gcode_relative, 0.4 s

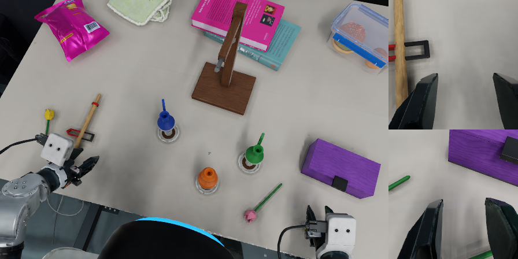R 218 -256 54, 85 16 -50, 20 -98 4, 30. L 205 282 55, 72 -20 -66, -19 -98 8, 41. Camera 88 -9 693, 36 9 -93, 25 -97 0

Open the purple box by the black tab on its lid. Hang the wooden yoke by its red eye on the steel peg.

T1 G91 G1 X5.6 Y-8.7 Z-0.9 A1.1 B-2.8 C-6.4 S9.4
T2 G91 G1 X-6.4 Y34.8 Z-1.4 A3.9 B4.7 C5.1 S40.1
